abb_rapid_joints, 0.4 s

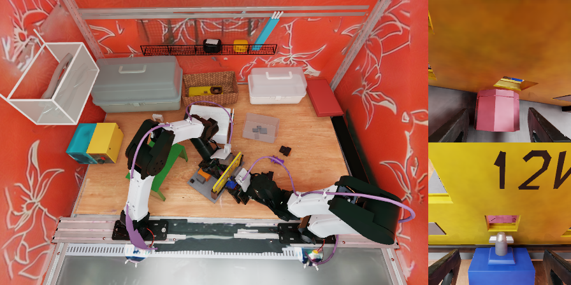R joints 57 80 9 40 3 1, 179 -38 36, 51 70 -50, 81 -58 1, 69. L joints -35 124 83 -65 49 83, 213 6 40, -57 -53 -63, -82 46 35, 47. Camera -117 12 845, 51 3 -86, 2 -100 -2
T_ROB_R: MoveAbsJ [57.5,79.7,9.3,40.2,3.5,1.2], vmax, fine, tool0;
T_ROB_R: g_MoveTo 69.0;
T_ROB_L: MoveAbsJ [-35.0,123.7,83.3,-64.5,48.7,82.9], vmax, fine, tool0;
T_ROB_L: g_MoveTo 46.6;

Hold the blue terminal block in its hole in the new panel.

T_ROB_R: MoveAbsJ [57.7,79.0,8.3,40.2,3.7,1.0], vmax, fine, tool0;
T_ROB_R: g_MoveTo 12.7;
T_ROB_L: MoveAbsJ [-35.0,123.6,83.3,-65.0,48.7,82.8], vmax, fine, tool0;
T_ROB_L: g_MoveTo 0.0;
